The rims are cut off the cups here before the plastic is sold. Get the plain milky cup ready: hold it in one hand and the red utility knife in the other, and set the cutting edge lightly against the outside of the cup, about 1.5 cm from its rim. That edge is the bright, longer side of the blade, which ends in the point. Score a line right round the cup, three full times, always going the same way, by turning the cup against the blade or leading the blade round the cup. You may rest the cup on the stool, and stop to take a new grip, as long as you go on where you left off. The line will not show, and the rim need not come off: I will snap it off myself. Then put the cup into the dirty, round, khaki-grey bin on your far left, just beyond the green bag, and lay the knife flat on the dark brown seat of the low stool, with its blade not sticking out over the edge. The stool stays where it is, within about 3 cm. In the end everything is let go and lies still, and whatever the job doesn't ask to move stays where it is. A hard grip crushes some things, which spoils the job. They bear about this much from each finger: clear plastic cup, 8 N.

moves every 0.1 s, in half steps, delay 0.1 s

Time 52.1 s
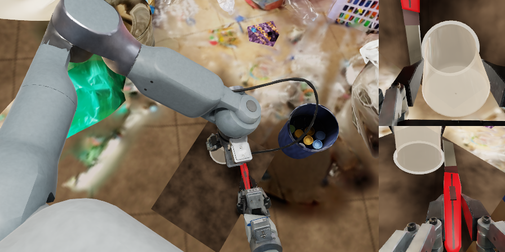C573 R538757294491556582597486520021e574673158 L522752313501600498402500478064e447636340

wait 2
L507500503
L511500507
L508500509
L504500507500524500500
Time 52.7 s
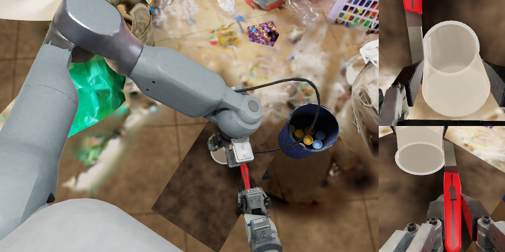C573 R538757294491556582597486520021e574673158 L523752313500600498402500479064e448636340

L503498505500546500500
L500498504502556499500
R496500498 L501500506502556499500
L502500503500556500500
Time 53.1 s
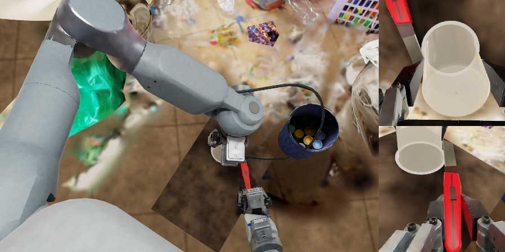C573 R538757294491556582597486520021e574673158 L524752314500600498401500510064e450633341

L502498503500556500500
L503498505502556499500e507490500
L503500505502556499500e506492501
L504500500500554500500
